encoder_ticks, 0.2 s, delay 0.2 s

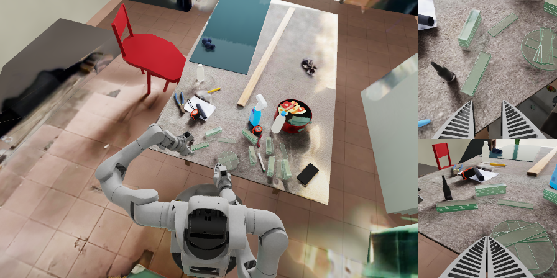R joints -112 0 -26 -142 -15 -44 -6, 418 -41 65, 83 17 -53, 21 -98 1, 0. L joints 28 59 42 -121 -94 79 24, 487 136 100, 32 -29 -90, -70 -71 -2, 43. Camera -161 -2 1323, 52 2 -85, 7 -100 2
768,2051,1753,429,1880,1548,1980,0,2363,2718,2531,666,980,2941,2326,43

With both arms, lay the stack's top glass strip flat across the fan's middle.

770,2051,1755,430,1882,1546,1981,0,2009,2562,2914,887,1349,2927,1868,44
